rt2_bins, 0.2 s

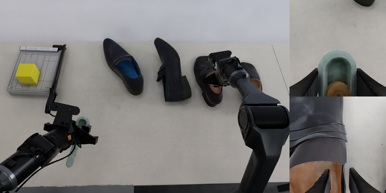R 473 -354 62, 32 -18 -93, 4 -98 20, 23. L 258 173 145, 55 -22 -81, -31 -95 4, 42. Camera -11 3 859, 47 -5 -88, -4 -100 4

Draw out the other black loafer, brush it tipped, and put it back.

0 128 128 128 128 128 128 193 128 128 128 128 128 128 255
